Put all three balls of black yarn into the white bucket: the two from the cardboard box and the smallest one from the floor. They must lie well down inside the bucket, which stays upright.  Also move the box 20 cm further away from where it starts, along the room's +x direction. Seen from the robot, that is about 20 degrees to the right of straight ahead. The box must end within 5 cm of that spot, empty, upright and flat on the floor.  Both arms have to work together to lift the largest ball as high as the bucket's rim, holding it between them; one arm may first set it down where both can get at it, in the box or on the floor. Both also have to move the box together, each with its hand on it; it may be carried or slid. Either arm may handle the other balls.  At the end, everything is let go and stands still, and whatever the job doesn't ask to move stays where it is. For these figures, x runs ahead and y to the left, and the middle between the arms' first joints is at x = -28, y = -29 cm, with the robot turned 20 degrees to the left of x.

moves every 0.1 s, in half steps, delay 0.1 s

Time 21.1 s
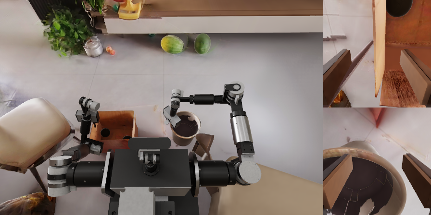C556 R512798411491599509436488576050e600702403 L366804410487599491599513501050e366798369

R369504470498448518500
R368504472498448518500
R368506474498446520500
R368506474500446520500
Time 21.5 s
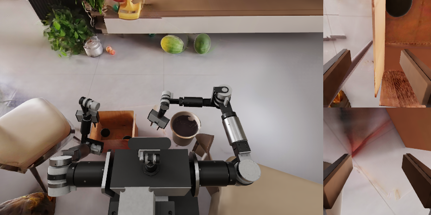C556 R483799405474597501413477544050e585712404 L366804410488599491599513501050e367798369

R368506474498448520500
R384504476498454518500
R401504480500462514500
R430504485499474510500
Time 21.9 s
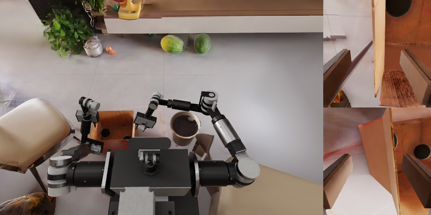C556 R457800401463592488407463508050e569724401 L366804410488599491599513501050e367798369

R454502490499484506500
R479500495498492502500 Le512502499
R496500497e498514498 Le512502499
Re502512500
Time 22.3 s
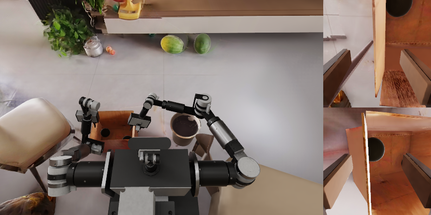C556 R448800399461590484408460499050e561728398 L366804410487599491599513501050e368798369

hold
hold
hold
R498508500 L500508500
R498516500 L500518500
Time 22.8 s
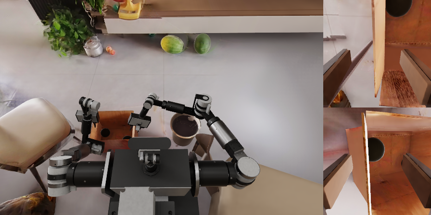C556 R448801399460590483408460499050e561730397 L366804410488599491599512501050e368799368

R498532498500500500494 L498532500500500502494
R496544499500500500494 L496544500500500502494
R496548499 L494548499
R496548499 L494550499
